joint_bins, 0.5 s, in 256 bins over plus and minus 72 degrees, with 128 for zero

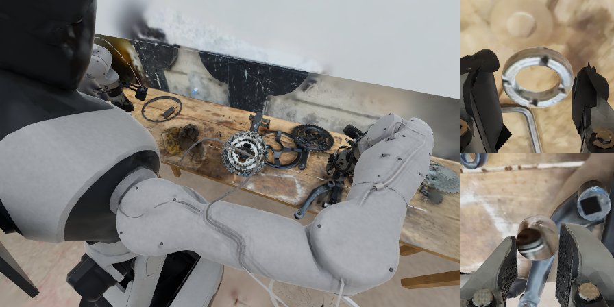R joints 32 -18 -27 -67 22 -10 81, 446 -495 98, 16 27 -95, 8 -96 -26, 24. L joints 2 2 -4 -126 4 -16 -83, 273 373 63, 0 0 -100, -75 -66 0, 39. Camera -41 -411 658, 51 34 -79, 55 -83 -1

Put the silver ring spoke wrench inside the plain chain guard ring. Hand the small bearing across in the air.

126 134 135 106 166 147 124 0 126 80 128 169 132 111 125 0
